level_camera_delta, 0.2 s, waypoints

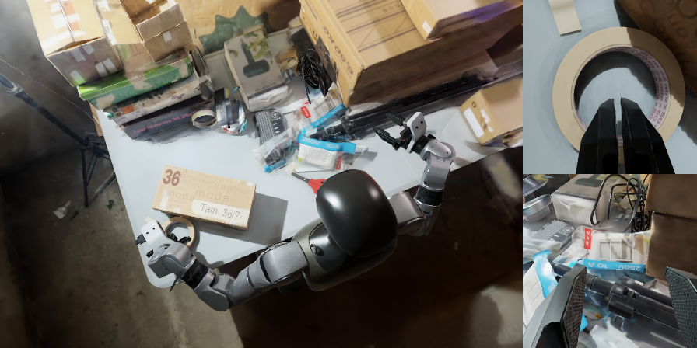R 332 884 389, -68 30 67, 71 3 71, 50. L -259 1025 96, -11 88 45, 82 -18 55, 3. Camera 1072, 0 96 27, 100 0 0

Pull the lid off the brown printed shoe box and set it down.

R420510480500471486453 L490530480500501499501
